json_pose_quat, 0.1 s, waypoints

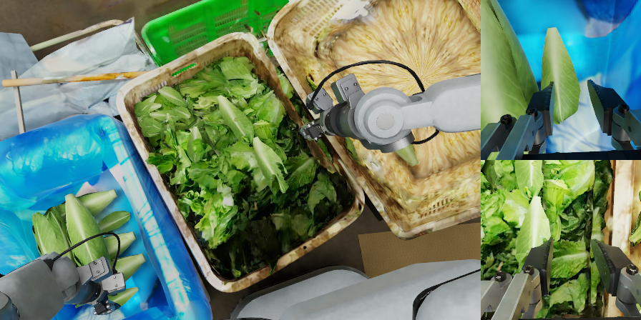R 441 -87 536, 35 12 -93, 25 -97 -3, 39. L 200 511 318, -22 -5 -97, -96 -14 23, 31. Camera 155 176 1378, 29 -9 -95, -30 -95 0
{"right": {"position": [0.441, -0.087, 0.536], "rotation": [0.040, -0.974, -0.123, -0.186], "gripper": 0.039}, "left": {"position": [0.200, 0.511, 0.318], "rotation": [0.091, 0.753, -0.648, -0.071], "gripper": 0.031}}

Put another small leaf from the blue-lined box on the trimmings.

{"right": {"position": [0.441, -0.087, 0.535], "rotation": [0.040, -0.974, -0.124, -0.185], "gripper": 0.040}, "left": {"position": [0.200, 0.513, 0.317], "rotation": [0.089, 0.753, -0.648, -0.071]}}
